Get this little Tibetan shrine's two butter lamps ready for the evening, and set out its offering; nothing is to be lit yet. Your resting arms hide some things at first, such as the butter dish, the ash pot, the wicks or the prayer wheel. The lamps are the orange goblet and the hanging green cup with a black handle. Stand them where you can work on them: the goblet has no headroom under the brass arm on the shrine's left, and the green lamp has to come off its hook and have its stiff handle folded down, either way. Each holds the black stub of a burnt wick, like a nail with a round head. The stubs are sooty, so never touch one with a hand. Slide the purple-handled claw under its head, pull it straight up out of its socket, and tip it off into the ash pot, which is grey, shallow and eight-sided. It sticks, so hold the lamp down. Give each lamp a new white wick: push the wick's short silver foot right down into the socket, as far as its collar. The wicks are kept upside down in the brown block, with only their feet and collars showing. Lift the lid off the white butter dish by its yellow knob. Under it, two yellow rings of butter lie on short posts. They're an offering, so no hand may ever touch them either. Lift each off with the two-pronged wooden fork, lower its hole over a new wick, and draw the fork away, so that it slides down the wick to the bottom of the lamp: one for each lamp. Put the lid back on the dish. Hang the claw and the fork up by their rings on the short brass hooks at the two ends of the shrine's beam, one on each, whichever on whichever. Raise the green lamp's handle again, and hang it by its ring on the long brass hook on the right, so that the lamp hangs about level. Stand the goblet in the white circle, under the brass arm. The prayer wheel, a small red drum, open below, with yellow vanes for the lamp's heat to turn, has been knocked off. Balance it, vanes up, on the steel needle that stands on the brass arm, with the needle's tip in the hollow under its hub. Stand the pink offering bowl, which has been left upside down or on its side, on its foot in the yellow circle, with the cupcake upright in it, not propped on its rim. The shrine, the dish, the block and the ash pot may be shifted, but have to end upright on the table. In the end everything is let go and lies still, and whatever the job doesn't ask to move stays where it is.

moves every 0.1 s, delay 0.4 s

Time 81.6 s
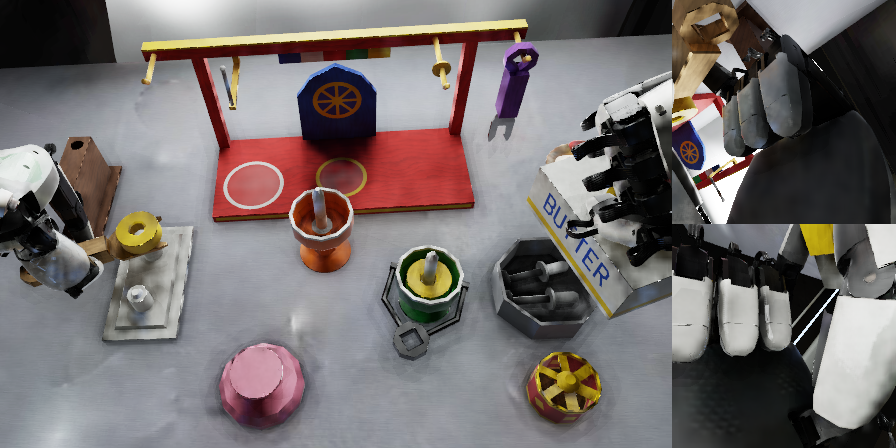C555 R545578309500600500593500536018 L433611320566570527461501592017

hold
L501492500
L501483500
L505478502501502499490
L507478504501503499490
L522473505501506499490
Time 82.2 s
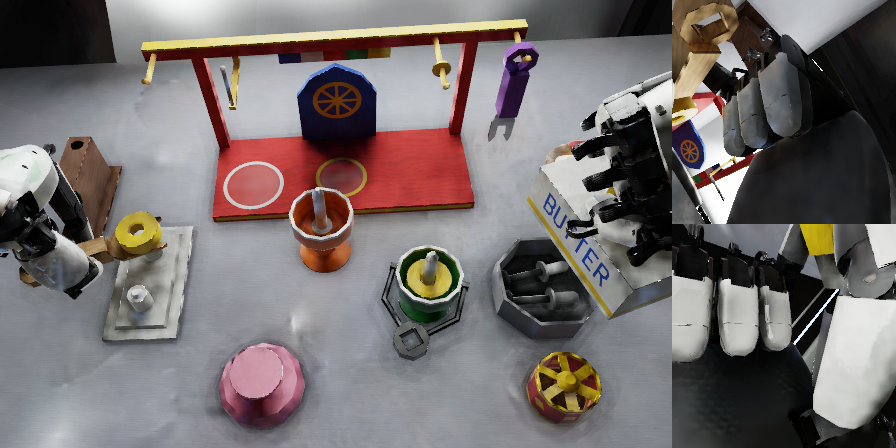C555 R545578309500600500593500536018 L434611320566570526461502592017

L538466506501509498490
L555465508501513497490
L563467510501514496490
L568474512502514496490
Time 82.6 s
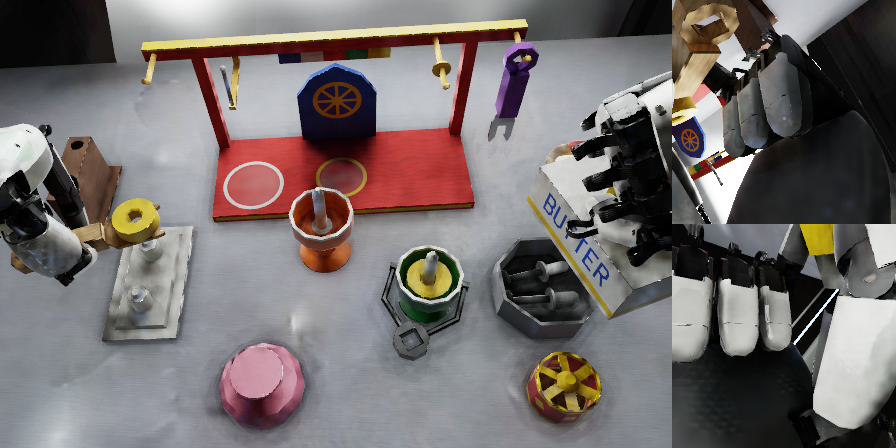C555 R545578309500600500593500536018 L435604320566571524465502594017

L573481511502515496490
L565494508501513497490
L556503507500510497490
L535512505500506499490
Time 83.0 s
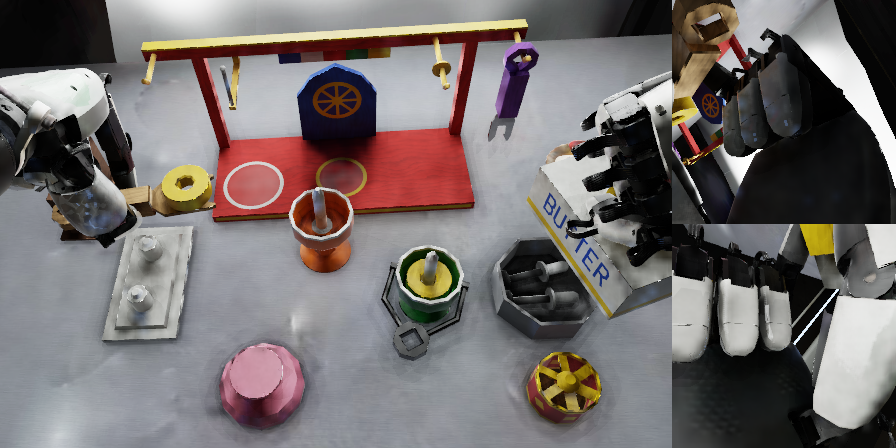C555 R545578309500600500593500536018 L455591323569571512481502598017

L519517504500503500490
L508513501
L501508500
L500502501
